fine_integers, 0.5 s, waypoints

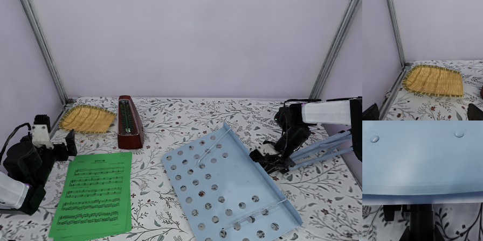R 335 -250 25, -20 51 -84, 92 39 1, 23. L 376 413 152, 99 11 -3, 11 -99 -9, 94. Camera -165 8 671, 76 2 -65, 2 -100 -1
33458,-24954,2523,-14488,-21986,-4463,2289,37605,41349,15204,-21616,-247,-20832,9380

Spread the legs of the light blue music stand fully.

33770,-24948,7757,-14595,-21977,-4803,0,37608,41346,15216,-21612,-247,-20836,9380
